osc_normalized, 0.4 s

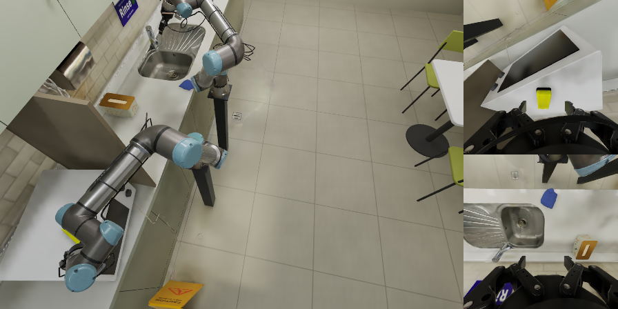R 374 -362 413, 47 0 -88, -2 100 -1, 88. L 268 927 341, 65 -28 -71, 39 92 -1, 88. Camera -353 928 1293, 10 -47 -87, -98 -21 0

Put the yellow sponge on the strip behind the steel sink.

[0.000, 0.000, 0.000, 0.000, 0.000, 0.000, -1.00, 0.057, -0.022, -0.071, 0.009, 0.002, -0.016, -1.00]
